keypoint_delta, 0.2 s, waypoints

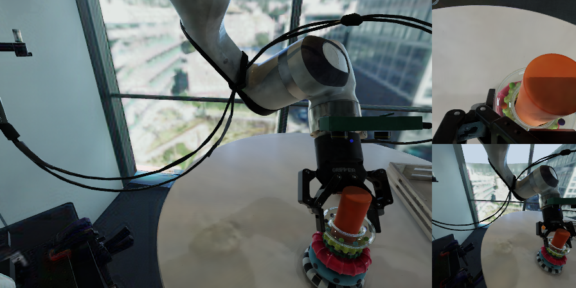R 216 316 279, -2 73 -68, -100 0 3, 84. Camera 436, -1 47 88, 100 1 0

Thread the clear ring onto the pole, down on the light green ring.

R499498500507501503498501502
